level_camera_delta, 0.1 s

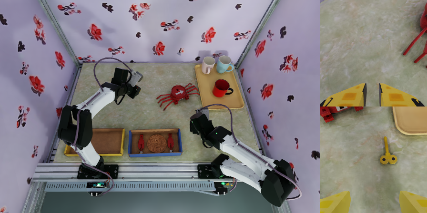R 218 850 403, 3 74 68, 100 -4 0, 51. L -122 809 599, 41 72 56, 79 2 -61, 13. Camera 949, 1 86 51, 100 -1 0

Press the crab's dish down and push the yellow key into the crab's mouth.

R526487522519492505501 L551512506499514496499
